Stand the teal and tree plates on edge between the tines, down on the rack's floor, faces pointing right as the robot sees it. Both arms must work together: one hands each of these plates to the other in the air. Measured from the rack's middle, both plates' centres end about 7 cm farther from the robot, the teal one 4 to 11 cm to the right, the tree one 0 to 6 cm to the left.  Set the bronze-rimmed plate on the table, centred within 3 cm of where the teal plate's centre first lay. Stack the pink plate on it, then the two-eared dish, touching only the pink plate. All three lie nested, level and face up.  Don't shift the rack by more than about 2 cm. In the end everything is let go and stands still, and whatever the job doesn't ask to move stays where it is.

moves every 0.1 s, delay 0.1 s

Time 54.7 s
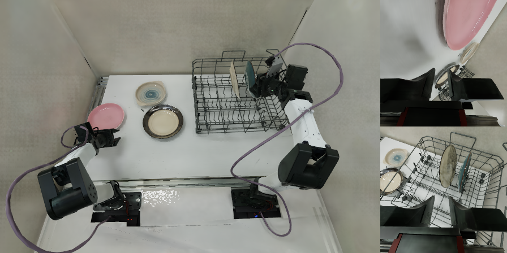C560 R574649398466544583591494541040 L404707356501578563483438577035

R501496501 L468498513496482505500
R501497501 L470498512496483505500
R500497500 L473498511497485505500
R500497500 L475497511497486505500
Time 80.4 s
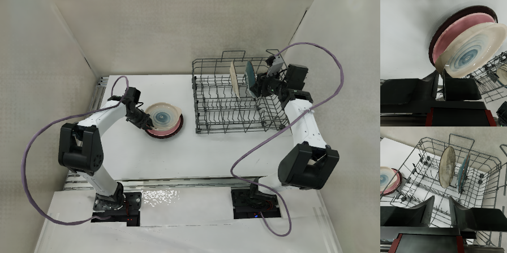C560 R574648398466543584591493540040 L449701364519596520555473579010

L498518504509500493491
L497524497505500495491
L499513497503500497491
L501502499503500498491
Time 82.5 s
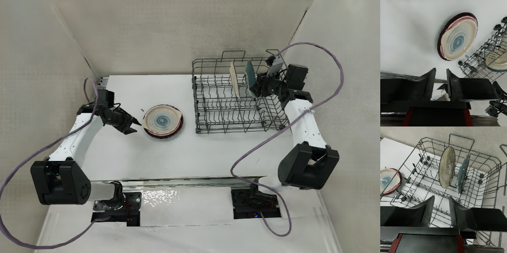C560 R574648398466543584591493540040 L437684355526590535552456573030

L496520477487500502500
L496519479488500502500
L496519479488500502500
L497518481489500502500
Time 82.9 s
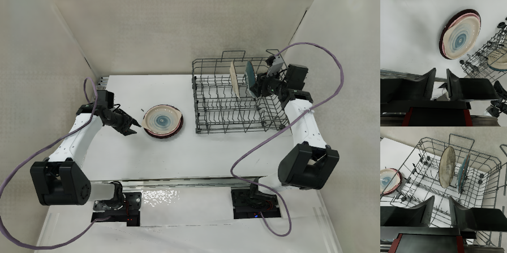C560 R574648398466543584591493540040 L438685352526591532553459574030

L497516485491499502500
L497510492495499502500
L497505498
L497501501
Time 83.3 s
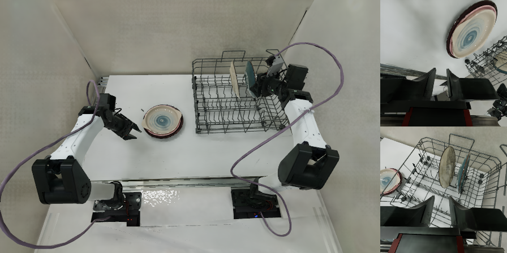C560 R574648398466543584591493540040 L437689348526593525554465577030

L498500502
L499499502
L500499502
L500499502
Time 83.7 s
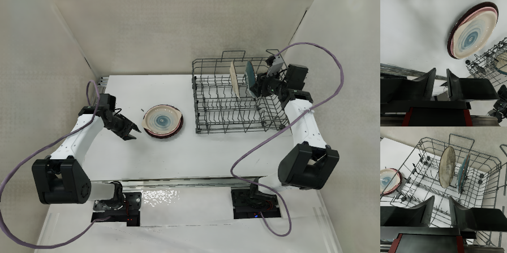C560 R574648398466543584591493540040 L437689348525594525554466577030

L500499502
L500499502
L500499502
L501499502
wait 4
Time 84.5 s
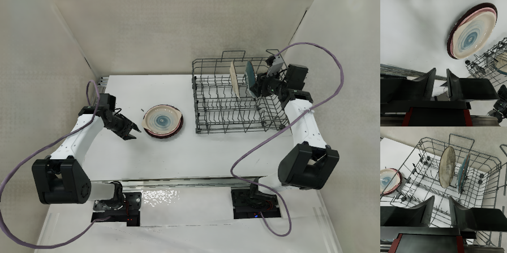C560 R574648398466543584591493540040 L437689348525594525554465577030

hold
hold
hold
hold
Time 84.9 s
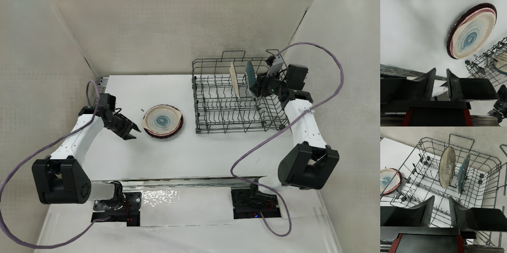C560 R574648398466543584591493540040 L437689348525594525554465577030

hold
hold
hold
hold
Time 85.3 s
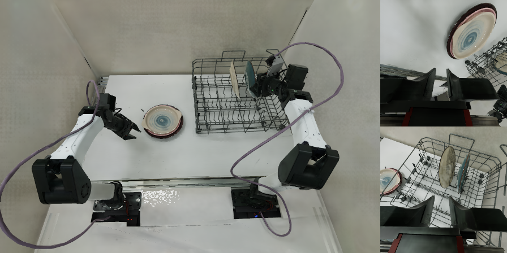C560 R574648398466543584591493540040 L437689348525594525554465577030

hold
hold
hold
hold
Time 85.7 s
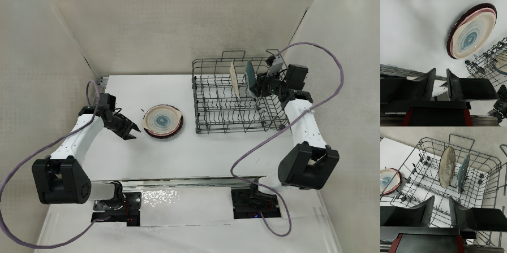C560 R574648398466543584591493540040 L437689348525594525554465577030

done
